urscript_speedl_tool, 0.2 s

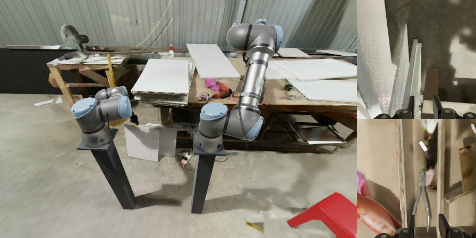R 582 429 1248, 0 100 -1, 89 -1 -46, 33. L -467 1109 1314, 50 84 -22, 16 16 97, 27. Camera 1483, 0 62 78, 100 0 0

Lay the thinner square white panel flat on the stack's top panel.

speedl(in_tool([0.000, 0.000, 0.000, 0.00, 0.00, 0.00]), a=5) # right
rq_move(160) # right
speedl(in_tool([0.017, -0.021, 0.049, 0.00, 0.00, 0.00]), a=5) # left
rq_move(176) # left
